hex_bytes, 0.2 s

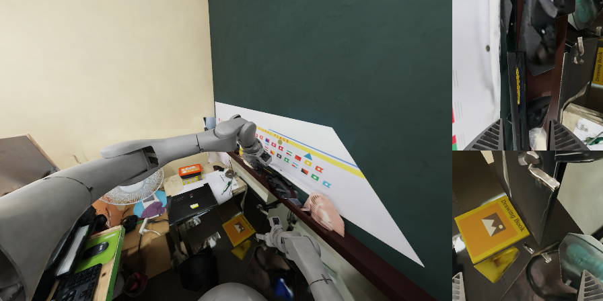R 240 844 404, -2 86 51, 100 0 4, 119. L 174 424 569, 36 80 48, -69 58 -43, 48. Base. Camera 820, -1 51 86, 100 1 0

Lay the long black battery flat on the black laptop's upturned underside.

8008008008008008000278AB7889EF6D77A37F69A6800800800
